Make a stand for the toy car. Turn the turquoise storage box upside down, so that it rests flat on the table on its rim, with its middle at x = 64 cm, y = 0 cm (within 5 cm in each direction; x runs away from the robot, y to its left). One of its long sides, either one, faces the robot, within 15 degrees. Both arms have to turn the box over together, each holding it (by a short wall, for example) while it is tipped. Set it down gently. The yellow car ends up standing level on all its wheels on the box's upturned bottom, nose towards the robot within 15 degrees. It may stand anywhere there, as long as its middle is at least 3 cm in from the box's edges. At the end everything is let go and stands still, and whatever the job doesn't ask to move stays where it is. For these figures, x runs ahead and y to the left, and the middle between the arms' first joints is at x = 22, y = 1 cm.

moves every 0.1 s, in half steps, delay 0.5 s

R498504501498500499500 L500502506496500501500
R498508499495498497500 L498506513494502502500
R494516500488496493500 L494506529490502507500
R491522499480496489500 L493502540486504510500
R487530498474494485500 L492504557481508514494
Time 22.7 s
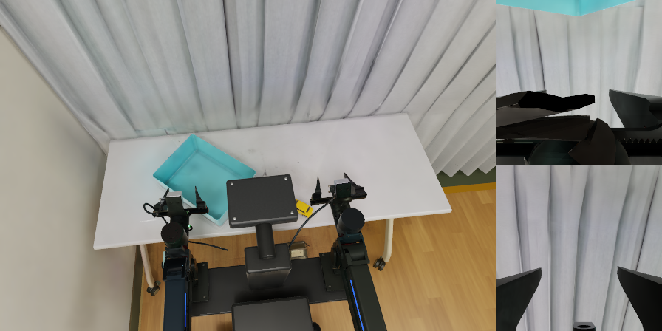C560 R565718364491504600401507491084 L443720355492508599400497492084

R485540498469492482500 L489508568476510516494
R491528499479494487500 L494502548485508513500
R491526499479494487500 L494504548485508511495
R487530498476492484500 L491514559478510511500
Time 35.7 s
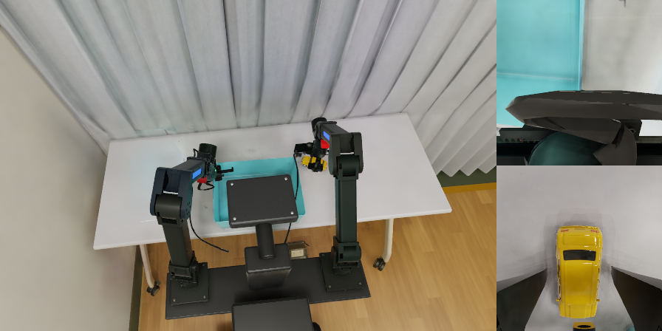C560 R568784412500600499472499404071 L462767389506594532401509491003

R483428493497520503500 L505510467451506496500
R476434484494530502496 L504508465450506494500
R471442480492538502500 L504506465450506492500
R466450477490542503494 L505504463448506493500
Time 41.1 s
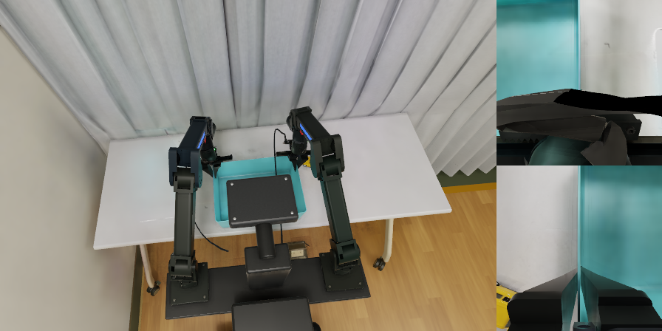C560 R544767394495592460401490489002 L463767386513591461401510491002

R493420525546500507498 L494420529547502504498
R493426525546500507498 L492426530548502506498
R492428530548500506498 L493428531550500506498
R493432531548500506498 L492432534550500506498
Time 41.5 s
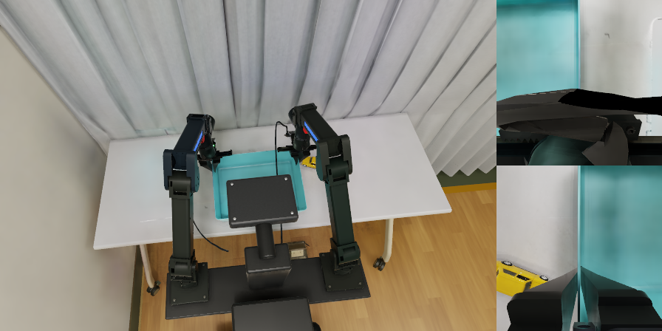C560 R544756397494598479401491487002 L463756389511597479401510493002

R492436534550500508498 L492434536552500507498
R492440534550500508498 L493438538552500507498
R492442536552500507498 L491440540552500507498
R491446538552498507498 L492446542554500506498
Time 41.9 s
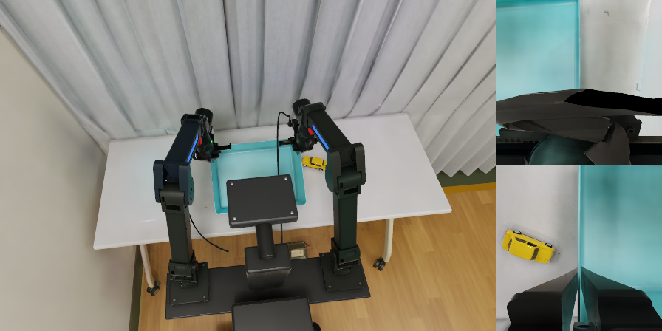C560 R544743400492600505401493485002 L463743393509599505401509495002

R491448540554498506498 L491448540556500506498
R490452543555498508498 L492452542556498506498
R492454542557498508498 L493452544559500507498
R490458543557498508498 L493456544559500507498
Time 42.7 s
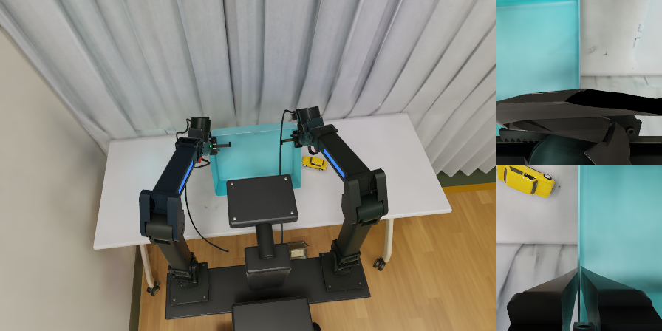C560 R543730408487582556402497482002 L462729400504583556400505500002

R489448541563498508498 L492446542565498507498
R491448538563496508498 L493446540565498507498
R492452536563498508498 L494450535562498506498
R490458530563498508498 L493454531563500508498
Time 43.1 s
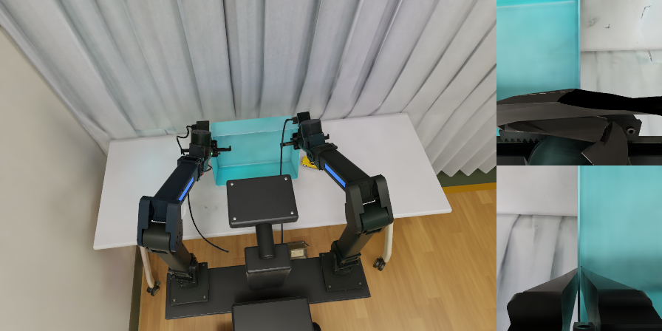C560 R543730412485564576402499481002 L461730404503565576400503501002

R492462523563498508498 L493462525565500507498
R493476517559498507498 L495476516560500505498
R493488511556496506498 L495484510556498506498
R495494504544498506498 L495490506545498505498
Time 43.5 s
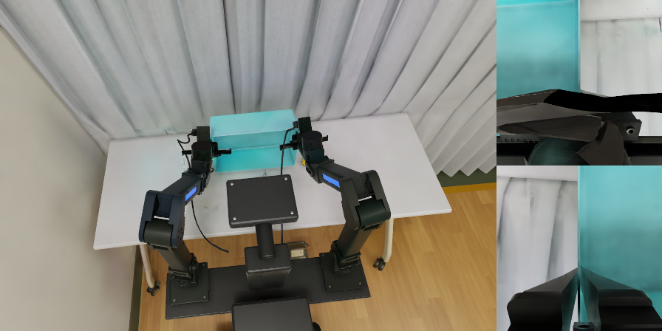C560 R542729417484539591402502481002 L461729409501540591400500501002

R496490499533498505498 L496488501535500504498
R496486499526498504498 L496484501528500502498
R496484499520498504498 L496480499521500502498
R495486497513498502498 L496486499513498502498
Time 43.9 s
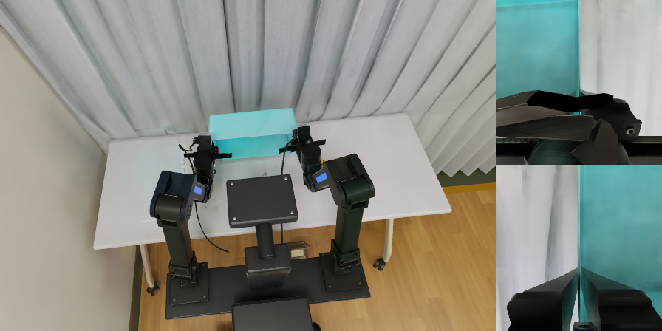C560 R542733421483513598402505482002 L461733413500515599400497501002

R495492497509498501498 L496492499509500501498
R495498497507498502498 L496496499507500502498
R495502497506498500498 L498500499
R495506497 L498504499
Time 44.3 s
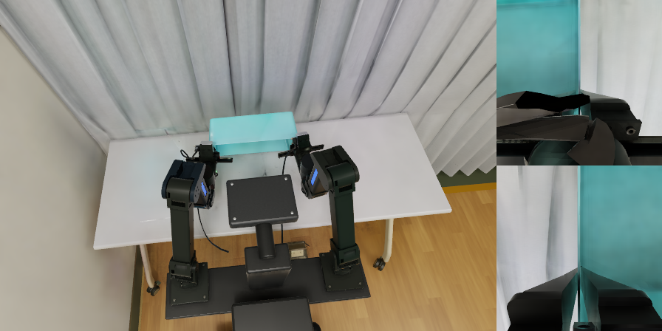C560 R542738421483499598402505483002 L461738413500500600400496500002

R495508497 L498510499
R495512497498498501498 L498512499
R495512497 L498510499
R495510497 L497510497
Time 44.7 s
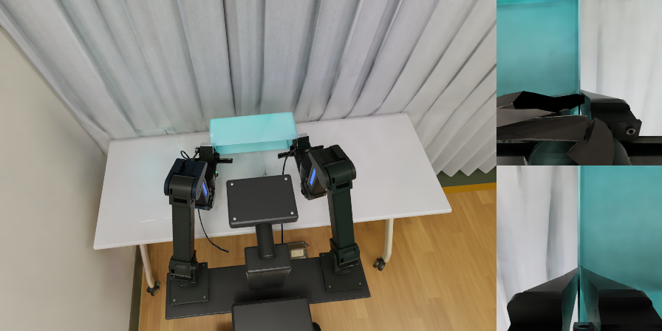C560 R542738422483497598402506483002 L461738413500497600400495500002

R494510495 L497510497
R494512495 L497510497
R494510495 L497510497
R494510495 L497510497
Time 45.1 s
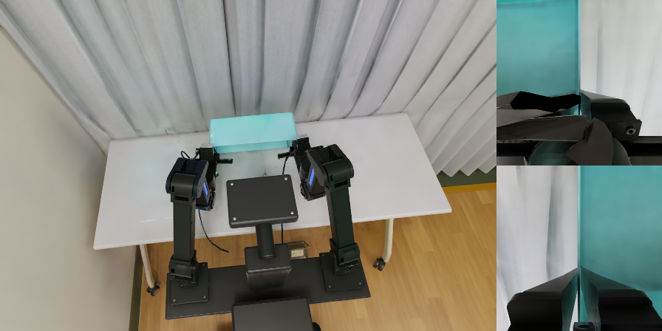C560 R542739422483494598402506483002 L461738413500494600400495500002

R495510497 L497510497
R495508497 L497508497
R497508497 L498508499
R497508497 L498508499
R498508499 L499508498
R498506499 L499508498
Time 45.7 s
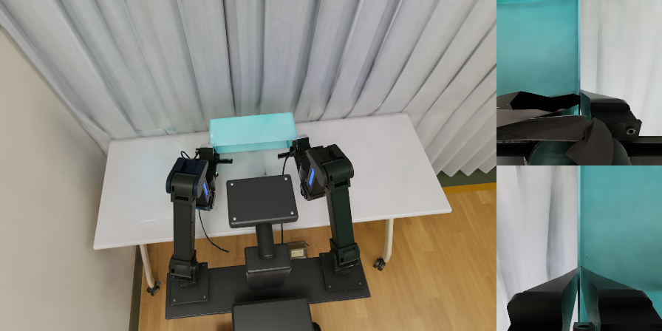C560 R542739422483494598402506483002 L460738413500494600400495500002

R498506499 L500508500
R498506499 L498508501
R498506499 L498506501
R498506499 L500506500
R498506499 L500506500
R498506499 L498506501
R498506499 L498506501
R493506496498496499509 L503506497496500499509
R489506493498494499500 L507506496496502499500
R479506486498488499500 L519508488496508501500
R471502480499486498500 L531500486498514501500
R458500473499478498500 L544496480498520501500
R446494468501472498500 L556492479500528500500
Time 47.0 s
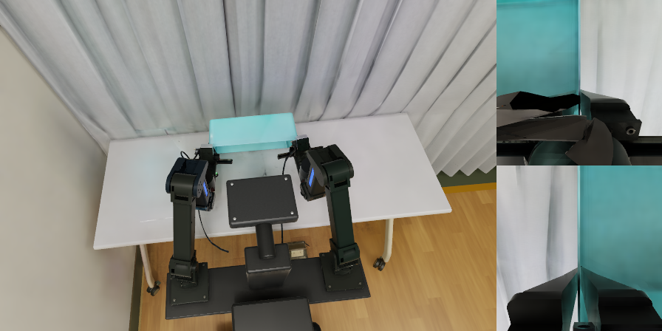C560 R542739421483494598402506483002 L460739413501495600400495500002

R437494465501460498514 L569488479502540501514
R428490463503450497500 L581484477504552501500
R428488461506442494505 L587480476508562506500
R433480460510440491500 L589474475511568507500
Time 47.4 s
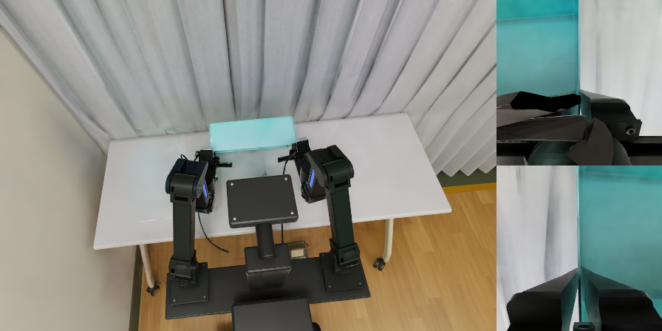C560 R541742419481499598402506481003 L460742410500501600400494500003

R432480454513434488512 L594472467514574510511
R427482447515430487512 L599474461514578512511
R430482442517428488523 L599474455516580512522
R433478439520428490516 L597472449518582511516
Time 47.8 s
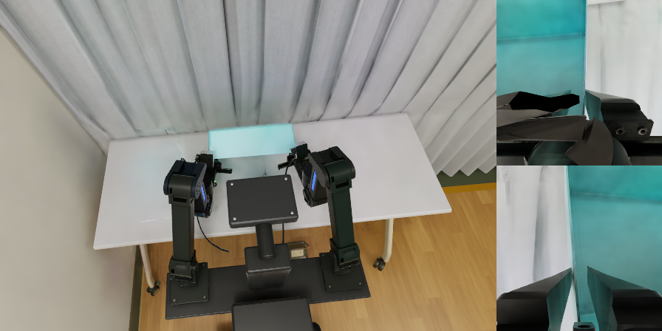C560 R539745414470505595405507470017 L461746406507507599401493508017

R440478433520428492524 L593470442517584509524
R447478430519430494516 L587470436519584507515
R456478430520430496523 L580470432518584503522
R465478433520430496515 L573468430520584502514
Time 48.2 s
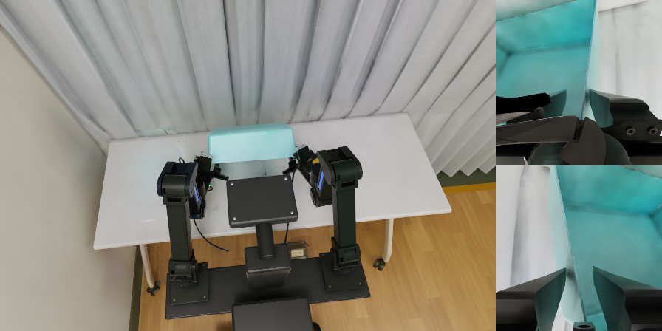C560 R537748409449510585415513448037 L463749402528512595406487530037

R474478435520432496515 L562470429520582502515
R485480436520436496508 L552472430520578502507
R489486436518442497505 L545476428515574502500
R495490441515448495500 L541480429513568502500
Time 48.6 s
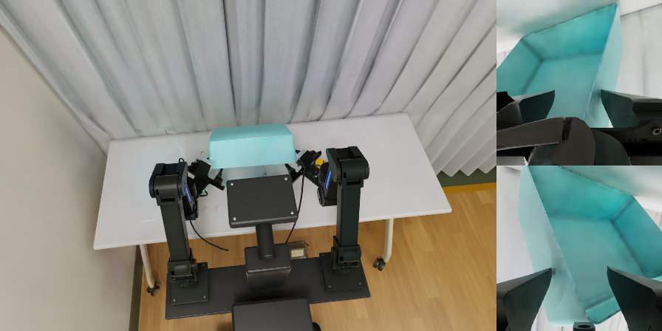C560 R535751403431513571430514430065 L465752397549516586415485551065

R495498443511456496500 L539490430510560499500
R496506445510462497500 L537496430507552496500
R493514450506470498500 L536502435504542493500
R490516455504476501500 L536504441501534491500
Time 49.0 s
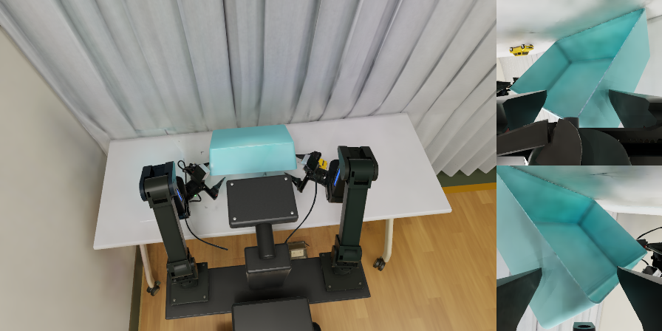C560 R536754395415515550452512413084 L466755389570519569432487572084

R486518460503484503500 L537504451503528489500
R486522467504488505500 L537506457502522485500
R483522478506490505500 L536506468505518484500
R483518486508492506500 L537500476509518483500
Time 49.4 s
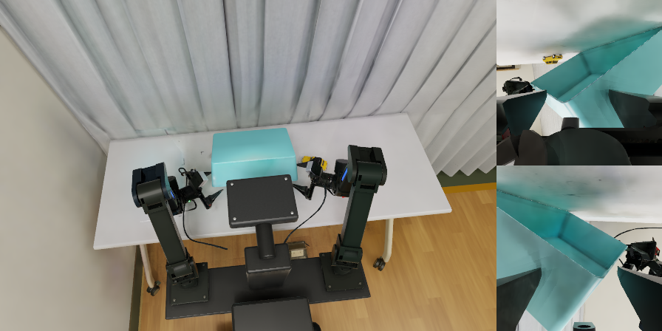C560 R539760386409523534467506406085 L466762380580527554446492584084

R482500495512492507500 L534482488514518483500
R482496497515490508500 L535476491518518484500
R483496499517490507500 L533478492520520483500
R483498499517490507500 L533478492520520483500
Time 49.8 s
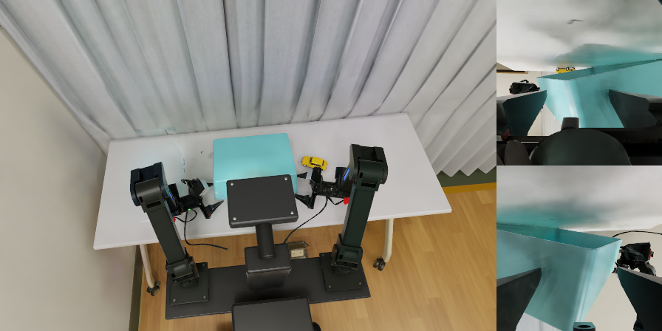C560 R540769379408528529469497405085 L466771372581534547449502586084

R484488501519488507500 L534468494520520483500
R483492499516490505500 L534474494519518486500
R482498497516490504500 L533478492517518487500
R482502497514490504500 L533484490513518488500
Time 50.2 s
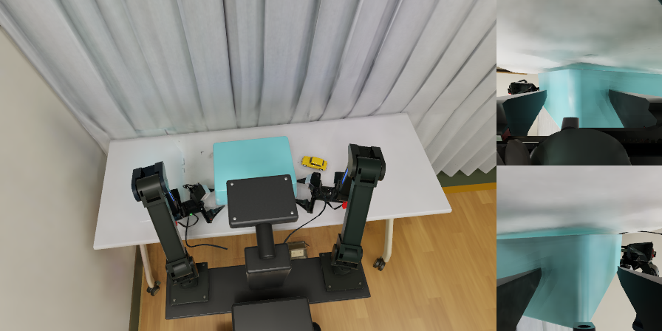C560 R540775376409530529468493406085 L467777369581535547448506585084

R484504496511492501500 L533486490511518488500
R484508495508492500500 L533488490510516491500
R484510496510492497500 L534492489508516491500
R484510496507494496500 L534490489506516492500
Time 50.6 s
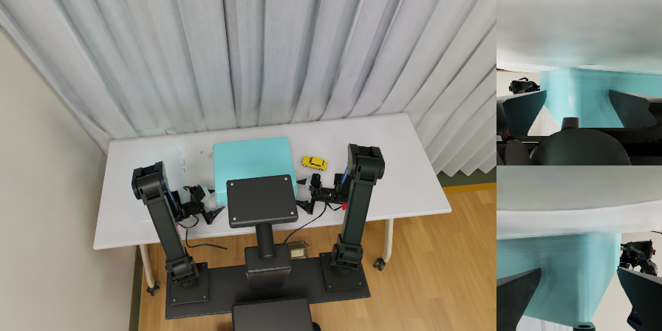C560 R540775377408527529469495405085 L467777369582532547449504586084

R482508497506494494500 L534490488504514493500
R482508497505494494500 L534490488502514493500
R482508497505494494500 L532490488504514493500
R482508497505494494500 L532490488502514493500
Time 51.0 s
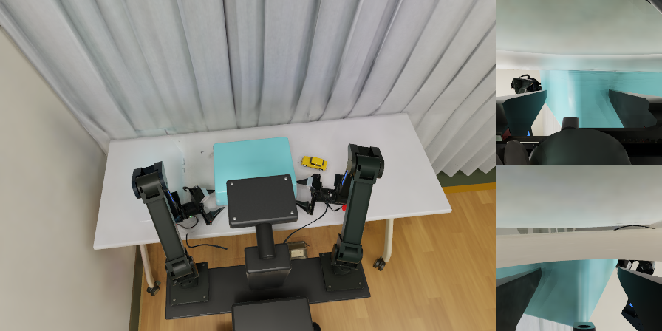C560 R540776377407523528470497405085 L467778369583529547450502587084

R482508497505494494500 L534490488502514493500
R484508496505494494500 L534490488502514493500
R482508497505494494500 L534490488502514493500
R489506497505494494500 L528488487502514493500
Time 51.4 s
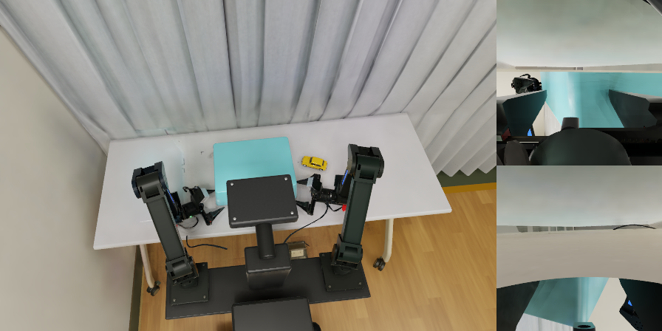C560 R540776377407522529470498405085 L467778370583528547450500587084

R493506498504494493500 L523488487503514495500
R506504498504494493500 L512484484500514494500
R516500499504496493500 L500480485500512494500
R529488499505498494500 L485466484502510493500
R540478509510500491500 L471456494510506497500
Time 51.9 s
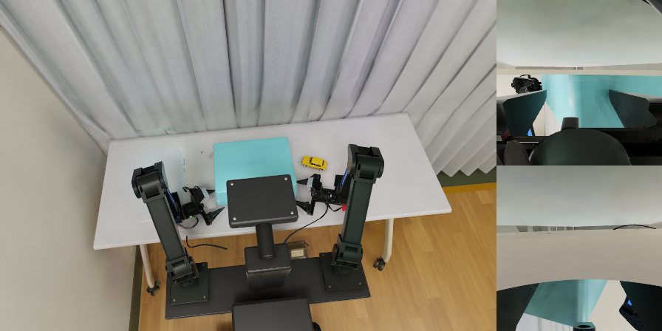C560 R540776377407522528470498404085 L467778370583528547451500587084

R546470520513498488500 L461436502517502501500
R545470524513498481500 L460426500518502505500
R537480524509494476500 L465418496517502507500
R534490529506492471500 L469420493515500508500
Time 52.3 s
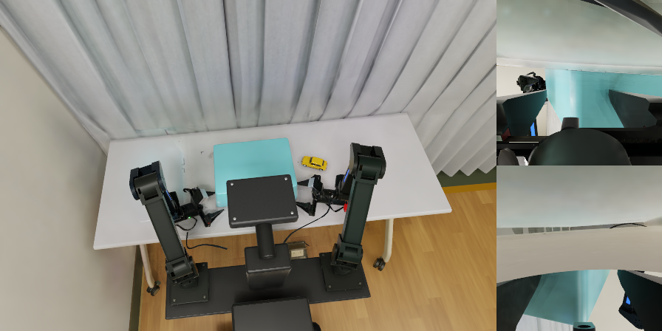C560 R541775374406522525473493404085 L467777366586529542455507589084

R532500528506492471500 L472434496513500509500
R531506532505492467500 L471438494513502509500
R533510538503492461500 L469434488513502509500
R534510544503492461500 L471432486513502509500
